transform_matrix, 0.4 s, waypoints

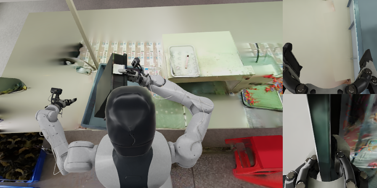R 462 79 525, 16 90 42, -1 42 -91, 11. L 457 502 232, 80 -15 -58, -18 -98 1, 121. Camera -87 -46 1289, 46 0 -89, -5 -100 -2
right matrix: 0.988 -0.012 0.157 0.462 -0.137 0.423 0.896 0.079 -0.077 -0.906 0.416 0.525; gripper: 0.011
left matrix: 0.575 -0.178 0.799 0.457 -0.094 -0.984 -0.152 0.502 0.813 0.012 -0.582 0.232; gripper: 0.121

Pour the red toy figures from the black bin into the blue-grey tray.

right matrix: 0.988 -0.016 0.151 0.456 -0.127 0.466 0.876 0.069 -0.084 -0.885 0.458 0.529; gripper: 0.000
